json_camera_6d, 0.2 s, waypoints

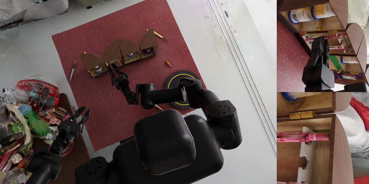R -156 -146 1265, -52 -76 39, 85 -52 10, 9. L -271 94 1130, 43 -70 56, 87 48 -7, 17. Camera 1349, 0 -13 -99
{"right": {"position": [-0.156, -0.146, 1.265], "rotation": [-0.125, -0.379, -0.917, 0.848, -0.521, 0.100], "gripper": 0.009}, "left": {"position": [-0.271, 0.094, 1.130], "rotation": [0.224, -0.523, -0.822, 0.873, 0.483, -0.070], "gripper": 0.017}}

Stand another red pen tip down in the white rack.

{"right": {"position": [-0.155, -0.150, 1.266], "rotation": [-0.115, -0.347, -0.931, 0.848, -0.523, 0.090], "gripper": 0.007}, "left": {"position": [-0.271, 0.094, 1.130], "rotation": [0.224, -0.522, -0.823, 0.873, 0.484, -0.069], "gripper": 0.017}}
